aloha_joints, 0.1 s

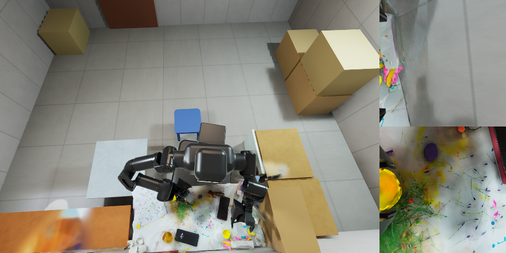R joints -16 -66 70 -144 -58 52 -27, 175 -116 43, 24 38 -89, 86 -50 2, 54. L joints 25 12 14 -161 31 82 8, 363 231 209, 82 -11 -57, -14 -99 0, 105. Camera 279 -93 1494, -44 -2 -90, -5 100 0
[0.432, 0.210, 0.241, -2.808, 0.536, 1.430, 0.139, 1.00, -0.273, -1.159, 1.230, -2.519, -1.017, 0.911, -0.473, 0.51]

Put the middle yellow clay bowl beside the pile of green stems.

[0.432, 0.210, 0.241, -2.808, 0.536, 1.430, 0.139, 1.00, -0.233, -1.180, 1.276, -2.486, -0.930, 0.851, -0.433, 0.48]
